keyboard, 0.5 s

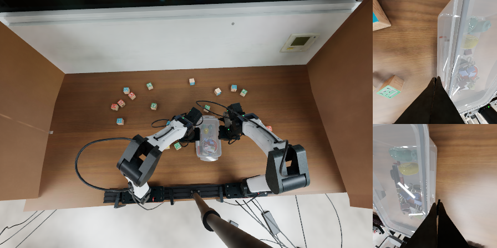R 188 848 254, -27 96 0, 96 27 1, 0. L 42 858 246, 27 96 -2, 96 -27 1, 0. Camera 918, 0 93 36, 100 0 0

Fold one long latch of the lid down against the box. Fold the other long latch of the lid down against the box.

R> d3 f1 s1 l1 L> a1 f1
